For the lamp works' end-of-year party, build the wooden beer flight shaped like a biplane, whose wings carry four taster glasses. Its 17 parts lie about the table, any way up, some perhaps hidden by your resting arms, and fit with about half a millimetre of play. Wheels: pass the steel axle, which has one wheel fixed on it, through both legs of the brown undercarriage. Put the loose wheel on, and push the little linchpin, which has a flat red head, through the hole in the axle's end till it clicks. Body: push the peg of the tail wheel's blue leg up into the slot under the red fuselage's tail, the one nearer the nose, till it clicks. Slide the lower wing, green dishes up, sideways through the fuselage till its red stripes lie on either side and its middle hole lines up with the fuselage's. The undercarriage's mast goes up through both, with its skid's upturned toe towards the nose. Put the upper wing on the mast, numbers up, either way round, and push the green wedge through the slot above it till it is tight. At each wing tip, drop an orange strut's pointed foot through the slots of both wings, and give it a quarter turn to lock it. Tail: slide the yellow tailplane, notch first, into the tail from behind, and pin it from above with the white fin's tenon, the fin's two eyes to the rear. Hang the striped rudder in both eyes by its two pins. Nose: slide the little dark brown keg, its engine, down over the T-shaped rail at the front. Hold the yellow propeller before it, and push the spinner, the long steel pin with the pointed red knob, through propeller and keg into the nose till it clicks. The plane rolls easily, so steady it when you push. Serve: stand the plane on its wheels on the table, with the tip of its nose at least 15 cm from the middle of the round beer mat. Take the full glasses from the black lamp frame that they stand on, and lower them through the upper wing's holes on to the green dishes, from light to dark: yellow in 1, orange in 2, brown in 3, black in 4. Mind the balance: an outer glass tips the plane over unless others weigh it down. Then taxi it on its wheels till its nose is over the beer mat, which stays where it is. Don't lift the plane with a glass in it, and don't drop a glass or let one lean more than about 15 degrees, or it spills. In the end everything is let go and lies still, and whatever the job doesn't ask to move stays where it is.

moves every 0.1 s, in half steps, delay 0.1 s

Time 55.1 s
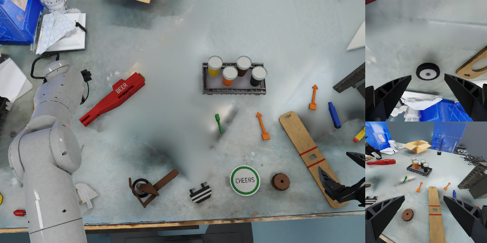C570 R600699294467558574590497543089e600668171 L398751382476587542413499452085e429649289

L492480497498516496500e453486483
L494474502500514494500e455486481
L498480502502510496500e469488486
L498488502e484494493
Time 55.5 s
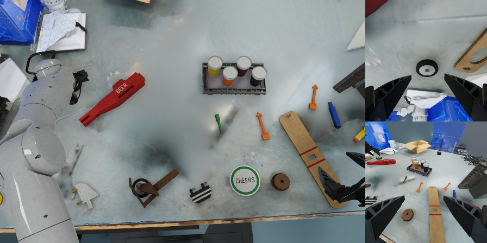C570 R600699294467558574590497543089e600668171 L397747382482588544408500462085e422647286

hold
hold
hold
hold
